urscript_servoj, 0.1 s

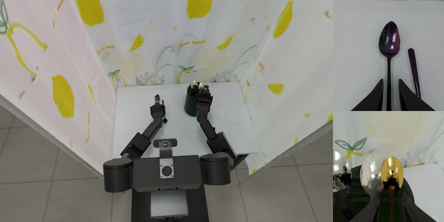R joints -25 22 24 -105 -9 -39 57, 543 -263 219, 91 -21 -36, -23 -97 0, 30. L joints 30 0 -42 70 18 39 -45, 570 41 24, 75 0 -66, 2 -100 2, 21. Camera -198 -1 1287, 50 -1 -87, -5 -100 -2
servoj([-0.4449, 0.3816, 0.4136, -1.8248, -0.1520, -0.6721, 0.9986]) # right
rq_move(178) # right
servoj([0.5298, -0.0038, -0.7252, 1.2227, 0.3141, 0.6894, -0.7928]) # left
rq_move(202) # left

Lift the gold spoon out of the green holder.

servoj([-0.4529, 0.3837, 0.4094, -1.8017, -0.1680, -0.6652, 0.9903]) # right
servoj([0.5271, -0.0246, -0.7431, 1.2862, 0.2883, 0.6976, -0.8272]) # left
rq_move(199) # left
